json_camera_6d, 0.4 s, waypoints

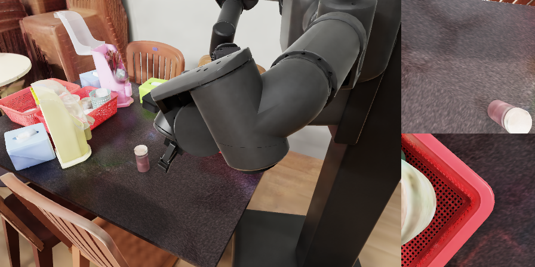R 86 -82 1064, 0 82 58, -22 -57 79, 84. L -77 75 795, -30 68 67, 47 -50 73, 96. Camera 700, 0 -82 -57
{"right": {"position": [0.086, -0.082, 1.064], "rotation": [-0.975, 0.128, -0.181, -0.221, -0.565, 0.795], "gripper": 0.084}, "left": {"position": [-0.077, 0.075, 0.795], "rotation": [-0.830, -0.533, 0.165, 0.468, -0.504, 0.726], "gripper": 0.096}}

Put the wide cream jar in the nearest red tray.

{"right": {"position": [0.090, -0.079, 1.069], "rotation": [-0.977, 0.124, -0.175, -0.215, -0.565, 0.797], "gripper": 0.072}, "left": {"position": [-0.077, 0.075, 0.795], "rotation": [-0.830, -0.533, 0.165, 0.468, -0.505, 0.725], "gripper": 0.096}}
